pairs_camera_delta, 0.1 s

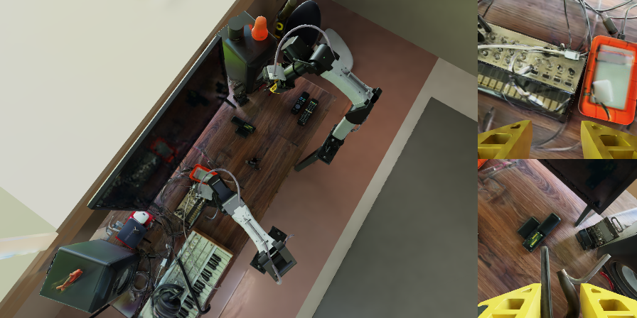R 135 -299 1006, -60 22 77, -19 -97 13, 25. L -137 154 1102, -56 3 83, 23 -96 18, 32. Camera 1251, 0 -20 -98

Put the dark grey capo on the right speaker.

R: position x=-7 y=-39 z=+0 rotation rx=-0.5 ry=+1.4 rz=+8.9 grip=-25 | L: position x=+23 y=-32 z=-6 rotation rx=+2.4 ry=-0.7 rz=-2.3 grip=+1
